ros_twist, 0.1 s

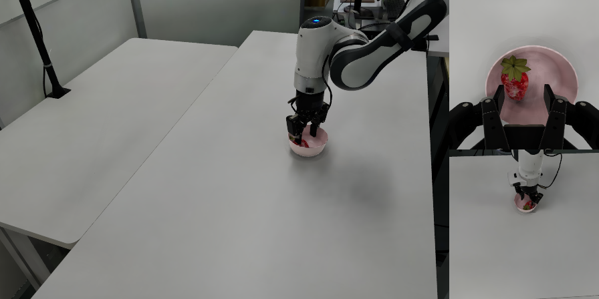R 564 137 48, 0 0 -100, -53 -85 0, 56. Camera 353 1021 727, 38 -68 -62, -90 -44 -6

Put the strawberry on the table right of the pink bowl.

twist: {linear: {x: -0.009, y: -0.022, z: -0.051}, angular: {x: 0.00, y: 0.00, z: 0.00}}
gripper: {position: 0.056}
